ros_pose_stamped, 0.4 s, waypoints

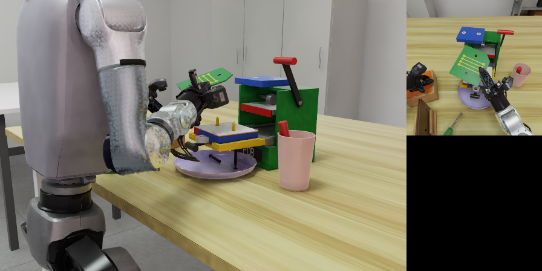R 294 8 201, 84 46 29, -34 2 94, 3. L 331 232 93, 64 -31 -71, 51 85 9, 23. Camera -265 -676 291, 61 76 -22, 78 -62 0
right_pose: {position: {x: 0.2940, y: 0.0085, z: 0.2012}, orientation: {x: 0.253, y: 0.538, z: 0.651, w: 0.472}}
right_gripper: {position: 0.0027}
left_pose: {position: {x: 0.3309, y: 0.2321, z: 0.0926}, orientation: {x: 0.264, y: 0.885, z: -0.060, w: 0.377}}
left_gripper: {position: 0.0228}

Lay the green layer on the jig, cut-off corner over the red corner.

right_pose: {position: {x: 0.2939, y: 0.0086, z: 0.2013}, orientation: {x: 0.253, y: 0.538, z: 0.651, w: 0.472}}
right_gripper: {position: 0.0000}
left_pose: {position: {x: 0.3395, y: 0.2387, z: 0.0931}, orientation: {x: 0.260, y: 0.883, z: -0.046, w: 0.389}}
left_gripper: {position: 0.0238}
